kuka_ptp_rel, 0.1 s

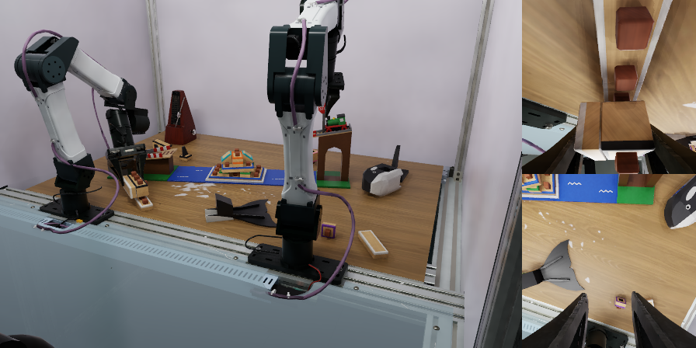R joints 7 78 93 -88 -5 -13, 255 -257 263, 27 12 -95, 35 -93 -2, 35. L joints -3 80 43 -70 24 -52, 135 230 52, -29 -40 -87, 80 -60 1, 47. Camera -722 -550 503, 85 38 -37, 41 -91 0

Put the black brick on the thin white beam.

R: GRIP(34.6)
L: PTP_REL {A1 -0.25, A2 1.81, A3 0.23, A4 0.30, A5 -0.29, A6 -0.34}
L: GRIP(34.6)
